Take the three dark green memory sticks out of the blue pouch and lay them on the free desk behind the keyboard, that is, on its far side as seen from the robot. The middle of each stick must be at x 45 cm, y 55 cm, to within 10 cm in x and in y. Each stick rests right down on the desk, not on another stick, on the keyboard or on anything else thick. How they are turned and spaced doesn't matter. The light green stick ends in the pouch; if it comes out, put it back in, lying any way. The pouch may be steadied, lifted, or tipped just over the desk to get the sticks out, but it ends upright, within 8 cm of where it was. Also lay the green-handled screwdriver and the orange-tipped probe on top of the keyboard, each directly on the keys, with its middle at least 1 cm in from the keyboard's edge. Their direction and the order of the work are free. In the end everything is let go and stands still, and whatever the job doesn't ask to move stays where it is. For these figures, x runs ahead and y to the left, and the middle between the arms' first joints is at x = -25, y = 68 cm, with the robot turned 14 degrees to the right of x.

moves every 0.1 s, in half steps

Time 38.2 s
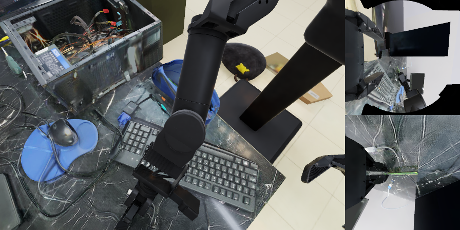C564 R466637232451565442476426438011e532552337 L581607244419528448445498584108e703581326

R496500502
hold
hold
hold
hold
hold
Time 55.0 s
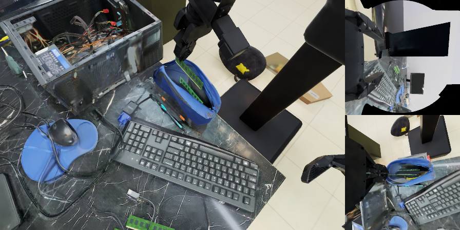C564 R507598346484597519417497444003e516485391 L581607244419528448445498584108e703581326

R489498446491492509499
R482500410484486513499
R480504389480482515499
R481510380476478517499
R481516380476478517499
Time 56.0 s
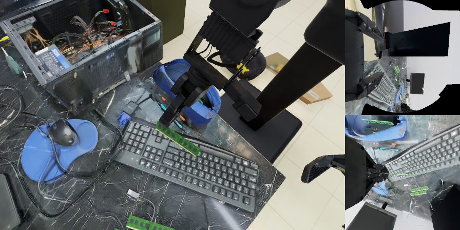C564 R495606291455585473448450431003e514497366 L581607244419528448445498584108e703581326

R487558393480478515499
R484562396480480515499
R483566398479482517499
R484570401480482515499
R485572402483482515499
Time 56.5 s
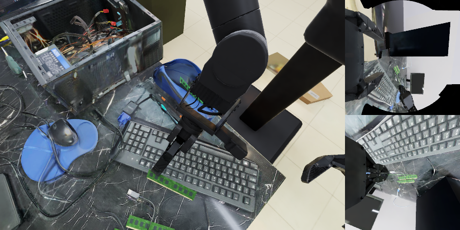C564 R490619263451570448470430435003e515514353 L581607244419528448445498584108e703581326

R485574416488488511499
R489576429494492505499
R492568445e519584472
R495560458e518578481
R500548478
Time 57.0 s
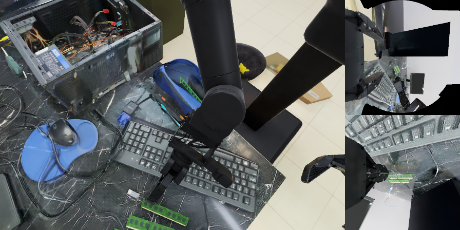C564 R486634248450565443476426437002e519532344 L581607244419528448445498584108e703581326

R505536489
R502518497497500500514
R504508498497500500510
R504502498500500500508
hold
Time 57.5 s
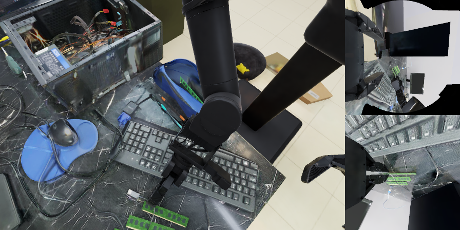C564 R487637248450565442476426437011e520536344 L581607244419528448445498584108e703581326

hold
hold
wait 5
R507490507
R513482516
R518462523
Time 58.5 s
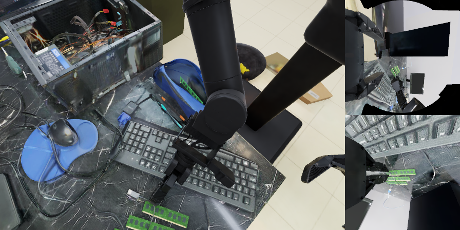C564 R488636249450565442476426437011e520535344 L581607244419528448445498584108e703581326

R519446525
R517438539505502493500e469452542
R511440554509504487500e466444552
R495456574516510477500
R485468585524512473500
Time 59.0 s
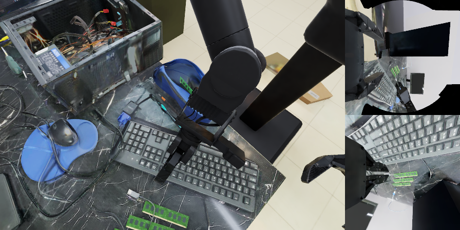C564 R492624264457577452464437431011e512520355 L581607244419528448445498584108e703581326

R475474595525514471500
R476476600526516469500
R477482606527516468500
R478484604527514468500
R481490611529516469500
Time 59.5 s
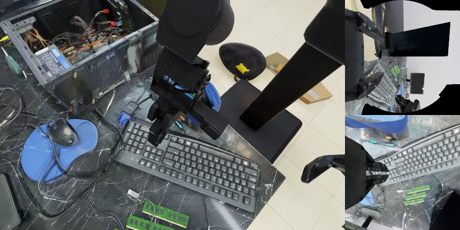C564 R489621290479595479441470425011e509508370 L581607244419528448445498584108e703581326

R481494611529516469500
R486500615527516468505
R484506618528518471505
R488510618528516471506
R492510614526516469500
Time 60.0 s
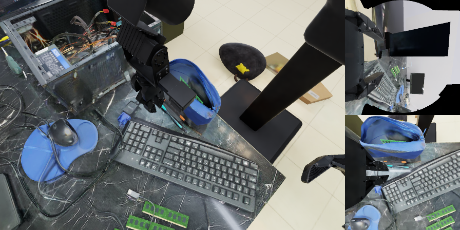C564 R488622319507600506428509431017e507505379 L581607244419528448445498584108e703581326

R490508591522512476500
R490508566516510484500
R498506535509504491500
R500506514
R500504503
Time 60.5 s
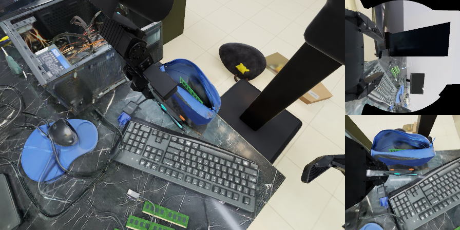C564 R487623330517597515426523436018e507507382 L581607244419528448445498584108e703581326

hold
hold
hold
R512518496499502502500
R522536489499504502500
R536548484500504500500
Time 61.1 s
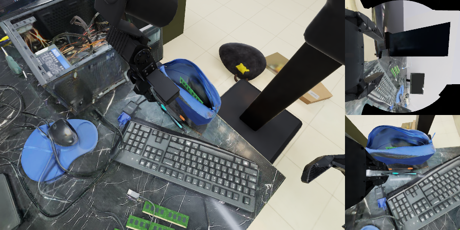C564 R489628329516598514425521438018e506509380 L581607244419528448445498584108e703581326

R537552482500504500500
R534546487
R527538492500502500500
R517530497
R512524501
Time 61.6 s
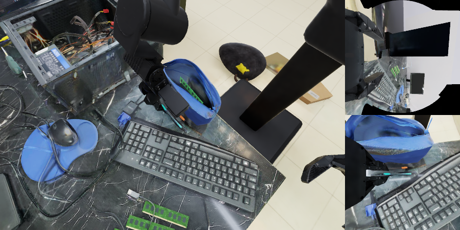C564 R494637326516598513423521439018e506514376 L581607244419528448445498584108e703581326

R508522503
R506522502
R504514501498500499482
R503504500498500499482
R502502501500500500489
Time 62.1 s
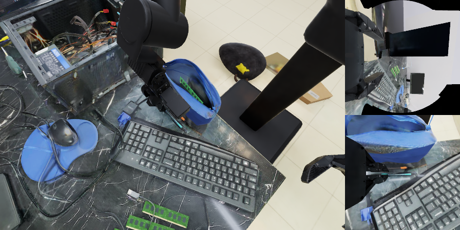C564 R495640327516598513423521439009e506516376 L581607244419528448445498584108e703581326

R502502501500500500493
R500500500500500500493
R502500501500500500493
R495482497
R489464492
R473446479
R463436472
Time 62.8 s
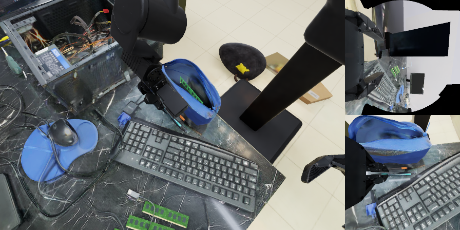C564 R493633325517598513423522440009e506513376 L581607244419528448445498584108e703581326

R465444473
R473456476
R486478488
R493490493
R498496496
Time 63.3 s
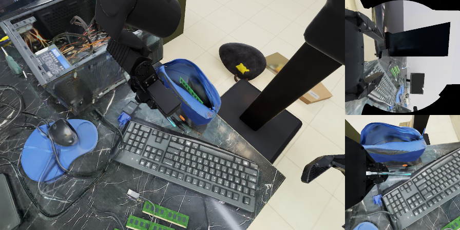C564 R489627322517598513423521439009e507510374 L581607244419528448445498584108e703581326

R498496496
R498496496
R498498499
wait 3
R511498474500492500493
R522498447500482500493
R539498413497468500493
R548500397499462502493
